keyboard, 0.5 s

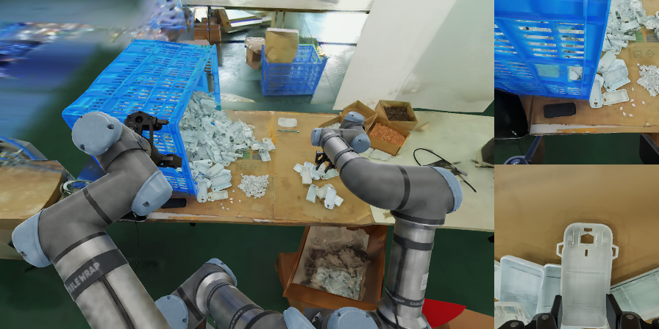R 399 948 736, -24 96 -16, 96 21 -21, 44. L -244 559 442, 2 88 47, 100 -1 -4, 88. Camera 982, 2 78 63, 100 -2 0

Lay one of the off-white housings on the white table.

R> d46 r44 s21 i1 q1 l1 x40
